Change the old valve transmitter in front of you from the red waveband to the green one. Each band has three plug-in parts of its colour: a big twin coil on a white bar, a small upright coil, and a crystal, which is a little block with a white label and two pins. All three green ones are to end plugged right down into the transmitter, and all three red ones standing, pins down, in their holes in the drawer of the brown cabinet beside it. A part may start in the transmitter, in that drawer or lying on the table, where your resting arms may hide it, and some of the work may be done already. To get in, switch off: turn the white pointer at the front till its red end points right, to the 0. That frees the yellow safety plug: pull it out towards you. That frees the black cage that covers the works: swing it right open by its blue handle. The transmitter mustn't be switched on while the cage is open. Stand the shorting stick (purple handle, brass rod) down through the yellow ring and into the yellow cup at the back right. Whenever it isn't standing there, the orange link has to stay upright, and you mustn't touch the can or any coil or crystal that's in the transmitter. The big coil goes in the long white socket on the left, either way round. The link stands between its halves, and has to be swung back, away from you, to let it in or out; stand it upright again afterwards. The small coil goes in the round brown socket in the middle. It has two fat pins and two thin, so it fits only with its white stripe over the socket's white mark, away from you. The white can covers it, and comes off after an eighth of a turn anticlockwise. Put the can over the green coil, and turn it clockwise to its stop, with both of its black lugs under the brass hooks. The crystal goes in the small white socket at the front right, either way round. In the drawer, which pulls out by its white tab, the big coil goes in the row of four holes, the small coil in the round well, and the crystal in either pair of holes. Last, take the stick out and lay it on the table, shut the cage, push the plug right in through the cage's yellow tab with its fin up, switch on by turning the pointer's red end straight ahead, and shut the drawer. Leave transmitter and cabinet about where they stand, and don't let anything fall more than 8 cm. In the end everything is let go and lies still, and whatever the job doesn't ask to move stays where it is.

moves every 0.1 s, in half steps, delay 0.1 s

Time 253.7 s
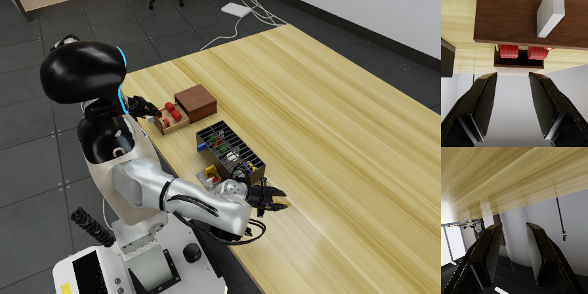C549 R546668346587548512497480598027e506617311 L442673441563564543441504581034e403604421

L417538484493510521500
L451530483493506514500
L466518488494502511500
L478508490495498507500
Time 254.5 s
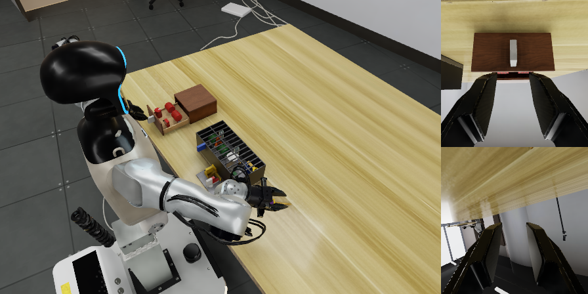C549 R546668346587548512497480598027e506617311 L434677440562568539446501584034e403604421

L482506492496496505500
L481506493495496507500
L481506493495498507500
L480508491495496507500
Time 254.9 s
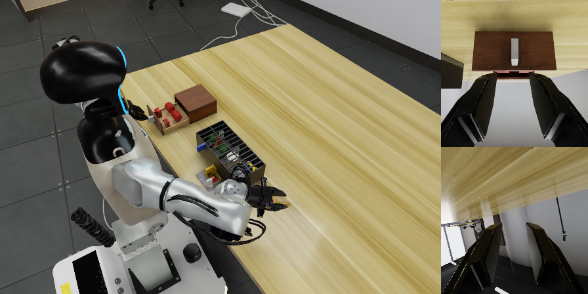C549 R546668346587548512497480598027e506617311 L434677440562568539446501584034e403605422

L482508492496496505500
L481506493496496505500
L484506492496498505500
L481506493496496505500
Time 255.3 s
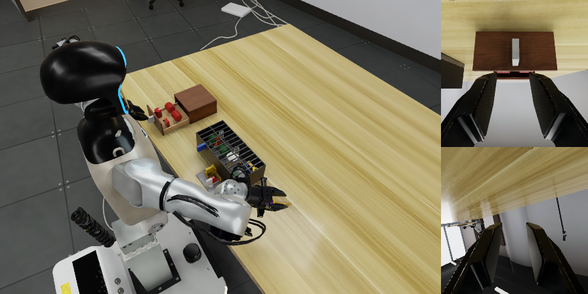C549 R546668346587548512497480598027e506617311 L434677440562568539446501584034e403605422

L484522497497496508492
L487534502497496508492
L488540504497496508491
L487532506498494506495
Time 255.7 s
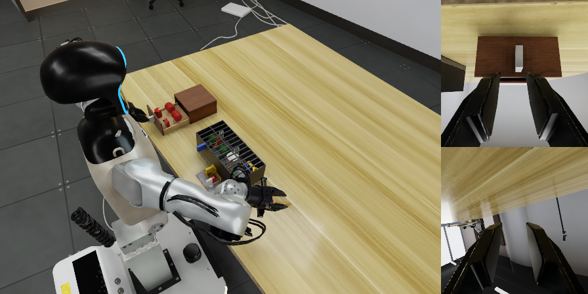C549 R546668346587548512497480598027e506617311 L436681439563568537448502585025e404608423

L487524508498494506500
L489520507497494508500
L490518505497494508500
L490520503497496508500
